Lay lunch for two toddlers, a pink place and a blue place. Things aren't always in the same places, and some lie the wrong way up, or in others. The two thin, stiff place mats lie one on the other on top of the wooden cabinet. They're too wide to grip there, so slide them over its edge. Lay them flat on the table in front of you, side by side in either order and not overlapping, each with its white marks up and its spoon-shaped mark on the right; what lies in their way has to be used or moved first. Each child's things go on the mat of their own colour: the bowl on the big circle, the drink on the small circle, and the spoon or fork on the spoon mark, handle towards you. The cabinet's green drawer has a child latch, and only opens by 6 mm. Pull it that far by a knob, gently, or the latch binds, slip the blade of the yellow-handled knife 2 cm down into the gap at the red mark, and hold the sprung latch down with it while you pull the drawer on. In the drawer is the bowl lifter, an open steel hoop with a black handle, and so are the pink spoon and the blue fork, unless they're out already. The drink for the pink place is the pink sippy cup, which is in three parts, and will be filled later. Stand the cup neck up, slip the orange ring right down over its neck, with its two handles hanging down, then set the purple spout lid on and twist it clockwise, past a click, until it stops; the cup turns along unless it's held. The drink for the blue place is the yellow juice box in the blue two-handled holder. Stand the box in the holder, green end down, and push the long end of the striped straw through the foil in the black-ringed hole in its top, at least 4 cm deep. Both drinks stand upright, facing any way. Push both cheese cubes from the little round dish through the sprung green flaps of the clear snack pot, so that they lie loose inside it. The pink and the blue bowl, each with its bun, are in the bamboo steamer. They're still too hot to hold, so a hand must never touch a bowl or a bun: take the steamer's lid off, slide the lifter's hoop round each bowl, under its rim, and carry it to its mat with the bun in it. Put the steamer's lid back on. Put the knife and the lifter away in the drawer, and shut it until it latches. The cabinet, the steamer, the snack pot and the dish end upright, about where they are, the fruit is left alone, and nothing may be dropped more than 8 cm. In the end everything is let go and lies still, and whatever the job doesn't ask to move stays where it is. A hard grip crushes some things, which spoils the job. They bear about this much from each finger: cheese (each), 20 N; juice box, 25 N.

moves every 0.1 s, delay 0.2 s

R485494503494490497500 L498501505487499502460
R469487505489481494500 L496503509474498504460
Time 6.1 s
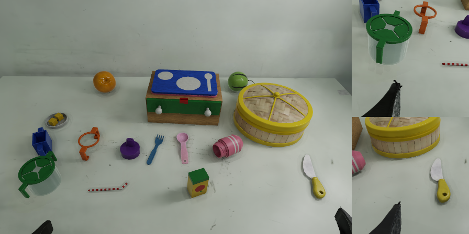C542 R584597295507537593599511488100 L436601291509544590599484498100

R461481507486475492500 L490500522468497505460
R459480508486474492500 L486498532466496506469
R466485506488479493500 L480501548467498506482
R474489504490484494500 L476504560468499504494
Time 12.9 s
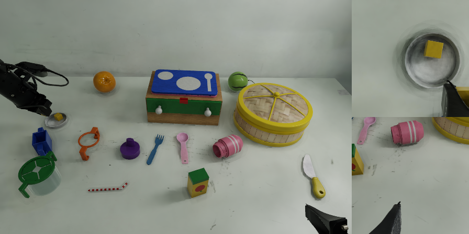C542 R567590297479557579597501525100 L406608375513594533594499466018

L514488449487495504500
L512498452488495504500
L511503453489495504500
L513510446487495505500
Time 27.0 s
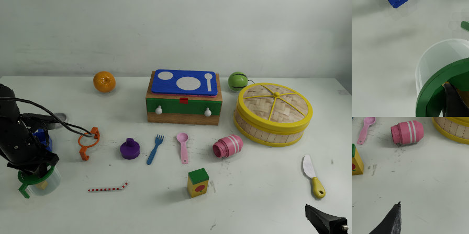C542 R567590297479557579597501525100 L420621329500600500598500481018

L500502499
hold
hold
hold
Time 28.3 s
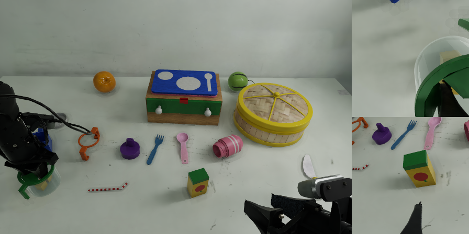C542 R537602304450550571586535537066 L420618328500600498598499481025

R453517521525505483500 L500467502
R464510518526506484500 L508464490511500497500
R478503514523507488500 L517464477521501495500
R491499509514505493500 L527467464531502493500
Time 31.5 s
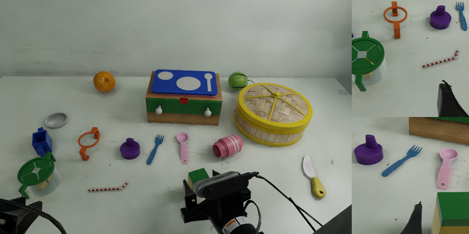C542 R514614326466532589594501535066 L443589295520558579597499476025

R499509502
R500508501
R500508501
R499508500
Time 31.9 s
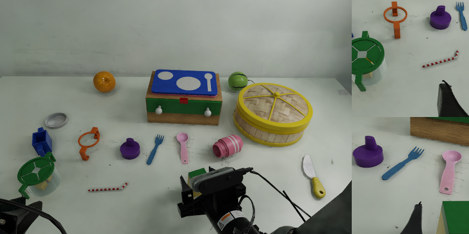C542 R513615327466532588593501536066 L443589295520558579597499476025

R499506500
R500503500
R500501500500500500495
R500501500500500500495
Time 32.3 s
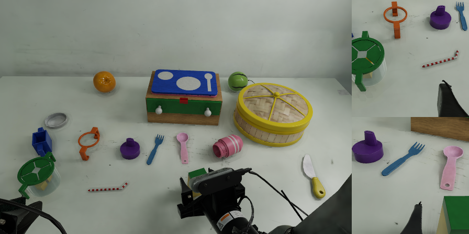C542 R513616327466534588593501536066 L443589295520558579597499476025

R500500500501500500492
R500499501501500500492
R500498501501500500492
R500498501501500500492
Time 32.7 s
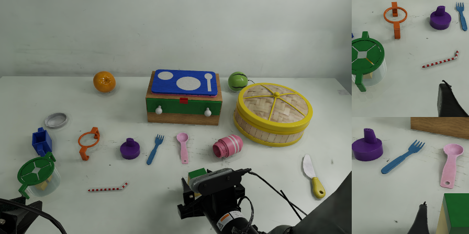C542 R513617327466535587593501536057 L443589295520558579597499476025

R500498500501500500492
R500498500501500500492
R500498500501500500492
R500499500500500500493
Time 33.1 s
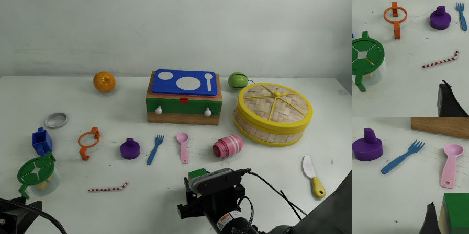C542 R513617327466534588593501536044 L443589295520558579597499476025

hold
hold
hold
R500500500500500500506
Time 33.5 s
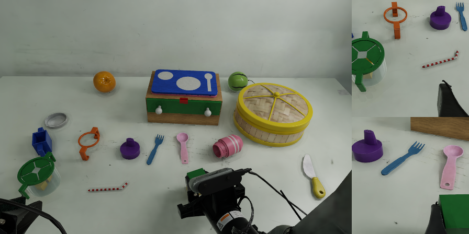C542 R513617327466534588593501536040 L443589295520558579597499476025

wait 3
R500481501498501502500 L520492518506506497525
R500463502497502504500 L539483536513512493525
R500460506490506513500 L553477549516512486512
R501467510485510520500 L557476553516507481500
R501483507487508516500 L536485536510504484500
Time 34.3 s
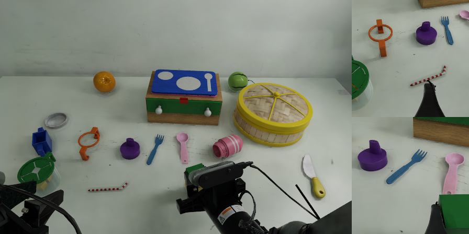C542 R512608328465535587594507535040 L454585304533547582593497464049

R500488507485509518500 L522483530508501484500
R500493504490506512500 L522490522501507484500
R500489507487508517500 L536488529499513477500
R499486509483509522500 L544487533494519471500
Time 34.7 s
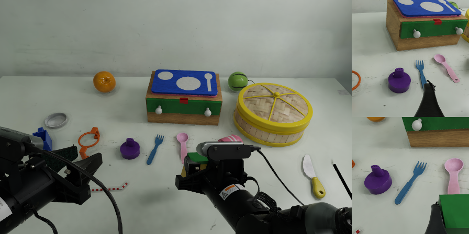C542 R512603330467542584593529523040 L464579316542531585591484461049

R498483511479511527500 L546484534492521467500
R497482511478511529500 L540486530490522469500
R497482510478511529500 L534487526489522473500
R496482510477510530500 L525491520490519479500
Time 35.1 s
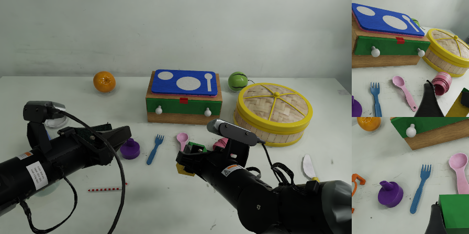C542 R512598334464550579584554504040 L479575328567519571570453446049

R496482510477510530500 L518494515491516485500
R495481510477509530500 L508499508494510492500
R495480510477508529500 L502501504496504496500
R495479510476507529500 L498503502
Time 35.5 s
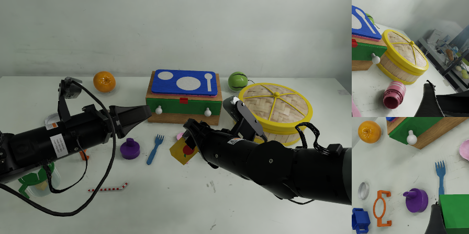C542 R511593338457556571561576477040 L487571334583509555547435440049

R494478510476507530500 L497504503
R494478509476506530500 L496504503
R493478509476505530500 L496504503
R493480509476503529500 L497502502
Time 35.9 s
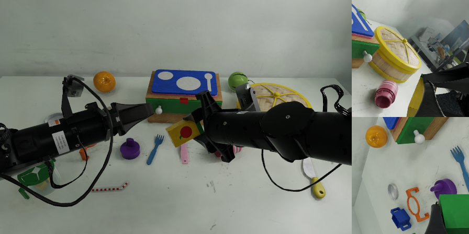C542 R510586342445557561532582452040 L487571334584509554545433441049

R492483509476502527500 L498502501
R493486506480500523500 L499502501
R493489504483499519500
R494493501489499512500
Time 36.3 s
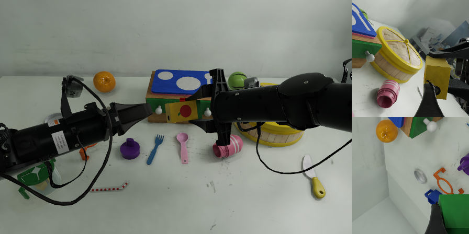C542 R509580346433553552509575434040 L486572334583509554546433441049

R495496499494499506500
R497498498497499503500
R497499499498499502500
R497499499
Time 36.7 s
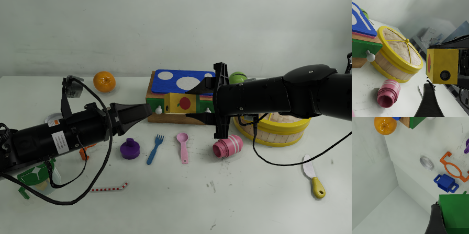C542 R508578347428550547500568427040 L486572335583509554546433441049

R498499499
R498500499
hold
hold
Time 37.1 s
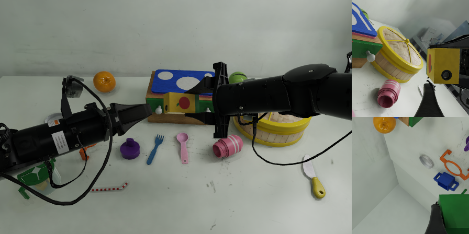C542 R508578347427550546500567426040 L486572335583509554546433441049

hold
hold
hold
hold
hold
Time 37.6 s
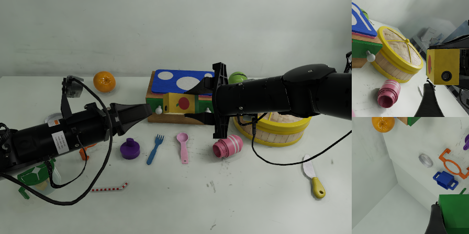C542 R507578347426550546500567426040 L486572335583509554546433441049

L513503509502500499500
L526505518503500497500
L532503521503500498500
L531499520503500498500
L526497516
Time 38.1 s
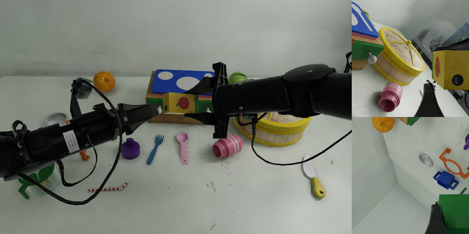C542 R507578347426550546500567426040 L491575339583507555545433441049

L522497513
L514497508
L508497504
L505496501
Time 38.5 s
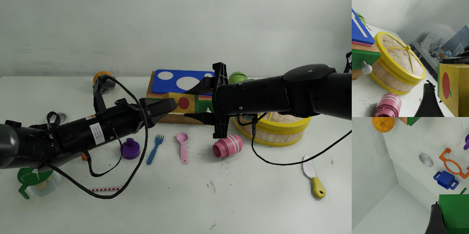C542 R507578347426550546500567426040 L498575344583506556545433441049

L504496500
L504496500
L503497500
L502498500
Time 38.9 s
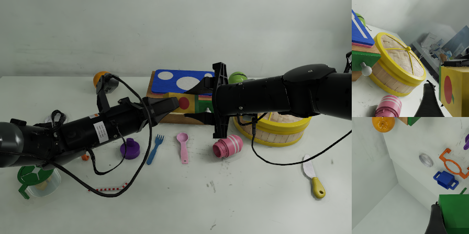C542 R507578347426550546500567426040 L499575344583506556545433440049

hold
L500500500500500500495
L500499500500500500495
L500499500500500500492
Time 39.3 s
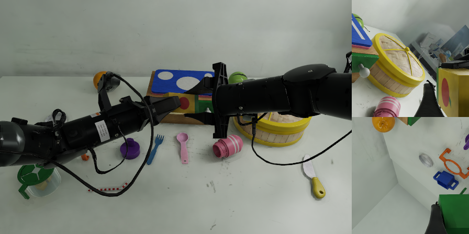C542 R507578347426550546500567426040 L499575344583506555544434440048

L500500500500500500492
L500500500500500500492
L500500500500500500492
L500500500500500500492
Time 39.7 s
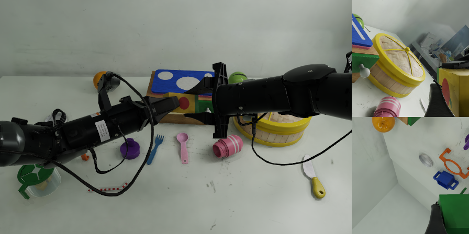C542 R507578347426550546500567426040 L499575344583506555545434440038

L499500500500500500492
R500498499 L499500501500499500494
R500498499
R500498499
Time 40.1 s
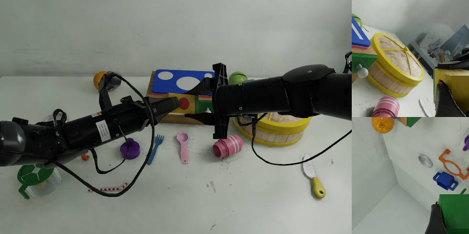C542 R508579347427550545500567425040 L500574344583505555544434440028

R500498499
L499501501500499500507
hold
hold
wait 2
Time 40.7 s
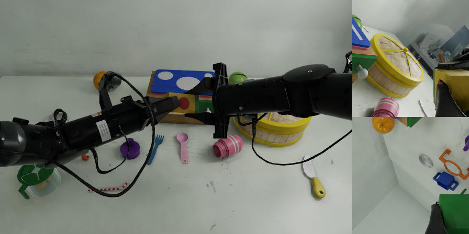C542 R508579348427550546499567426040 L500574344583505555544434440028

hold
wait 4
R500500499500500500520
R500500499500500500520
R500502500500500500511
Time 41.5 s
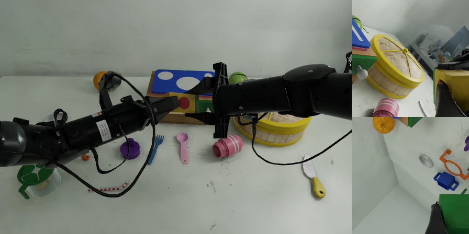C542 R508578347427550546499567426049 L500574344583505556545434440028

R500504501 L501497499
R500504501 L501497499
R500505500 L501497499
R515495491 L501497499
R531485482 L501497499
R543485471505497491500 L501497499
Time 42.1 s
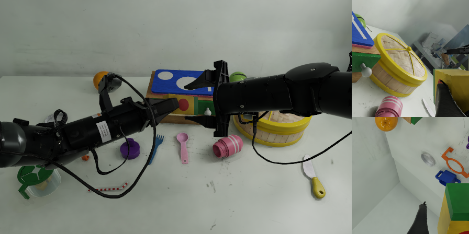C542 R508577347426549546499567426059 L500575344583506556546434440028

R549490466511493483500 L500498499
R545503465516490474500 L495482500500498502500
R542512467519488470500 L490465501501495503500
R539516469521487468500 L469476506501485510500
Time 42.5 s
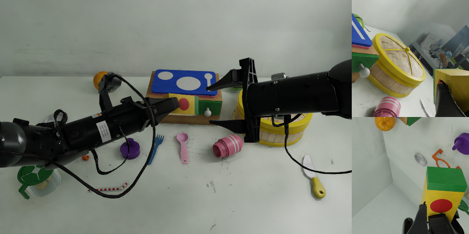C542 R520572338429553546509572431059 L500574344583506556545434440028

R539517470522486467500 L450493511502476516500
R540517471523486467500 L435514515500470521500
R540515473524487467500 L427526516497468523500
R540514474524487467500 L423529515493469524500
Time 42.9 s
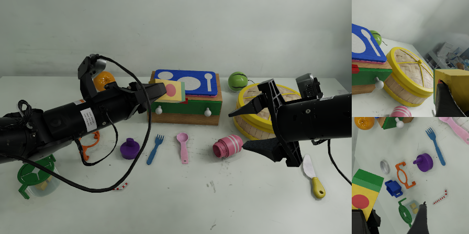C542 R534577324442566548549575456059 L487568346568514571564442450028

R540513475524487467500 L421528514490470525500
R539513475524487467500 L420528513486472524500
R538512475524487467500 L420529512483474522500
R537511475524486467500 L420526512480476519500
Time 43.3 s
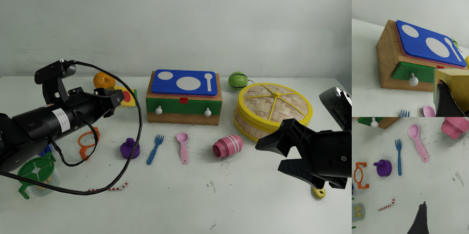C542 R547583313458570558578560483059 L462578350534537586589459482028

R537510475525486467500 L421523512479478516500
R536510476524487469500 L421525511476481511500
R534509477523487470500 L422527510473484508500
R527506482519489476500 L426528509472488502500
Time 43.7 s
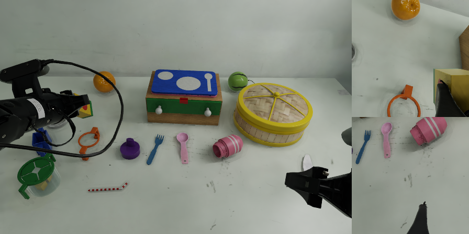C542 R559588303472567569595529510059 L436586354502559581596477515028

R522505485515491480500 L429527508473489497500
R513502492509495487500 L441526506479493495500
R506500497505497493500 L453524504484496494500
R502498501503499497500 L473523502490499496500
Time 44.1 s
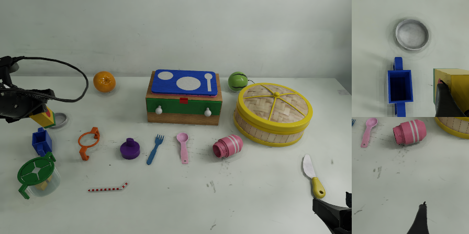C542 R567590297479558578597505523059 L411595358492580560592483535028

R501498502 L489521501495501497500
R501499501 L497513500
L500505500
L500502499
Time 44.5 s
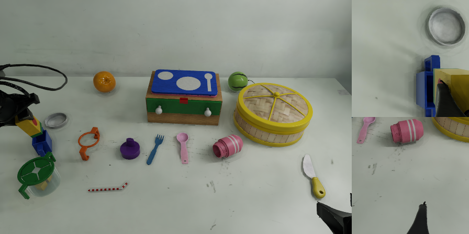C542 R568589297479558579597502524059 L405602358495585553591481538028

L499502498
L499502498
L499502498
L499502498
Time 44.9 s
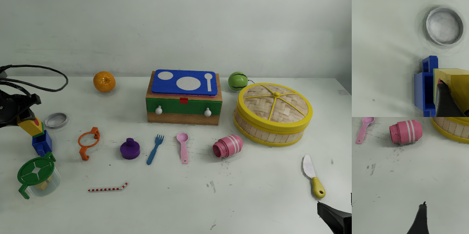C542 R568589297480557579597501524059 L405602359496584553591481537028

L500502499
hold
hold
hold
